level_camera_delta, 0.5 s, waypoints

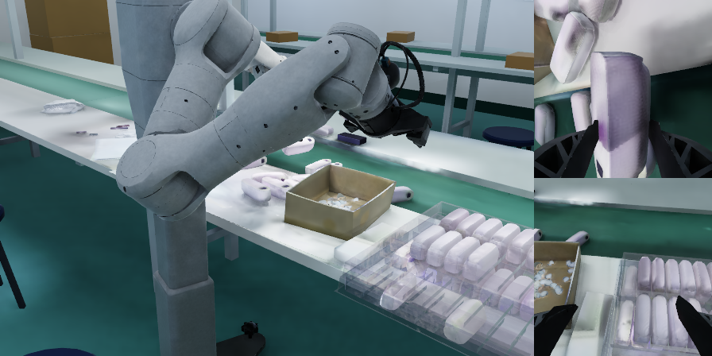R 234 269 882, 49 60 63, 79 -1 -61, 82. L 92 472 1506, 32 79 -52, -40 61 69, 42. Camera 557, 0 36 93, 100 0 0

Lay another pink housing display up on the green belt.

L532571526470469478487
